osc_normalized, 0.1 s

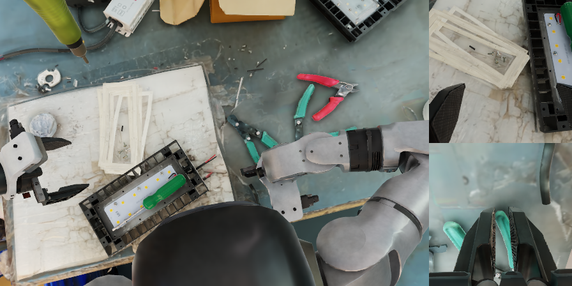R 142 -121 1, 0 -1 -100, -3 100 -1, 9. L 229 214 93, 12 -73 -68, -96 -27 11, 82. Camera 93 0 663, 20 -5 -98, -23 -97 0

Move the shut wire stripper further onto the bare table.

[0.000, 0.005, 0.000, 0.000, 0.000, 0.000, 0.36, 0.000, 0.000, 0.000, 0.000, 0.000, 0.000, -1.00]
